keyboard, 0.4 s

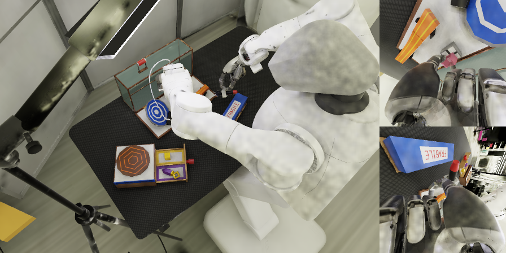R 174 947 774, -15 69 -70, 39 -61 -69, 20, tips -38 -84 196, -37 -111 198, -18 -77 99, 1 -78 93, 19 -85 82. L -83 984 793, 8 99 -5, -72 10 68, 24, tips -45 82 195, -45 114 197, -21 74 101, -1 77 95, 18 83 84. Camera 1043, 0 86 52, 100 0 0

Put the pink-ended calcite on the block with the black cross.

R> x20 L> a1 f1 j1 x24
